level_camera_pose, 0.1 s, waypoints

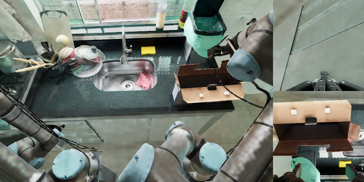R 342 498 480, -2 88 48, -100 -1 -3, 88. L -535 1047 369, 44 61 66, -83 1 55, 0. Camera 917, -2 85 53, 100 2 0
R586624370498588548400499497088 L366762342544561566417501555000

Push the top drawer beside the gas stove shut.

L366762344544563565417501556000
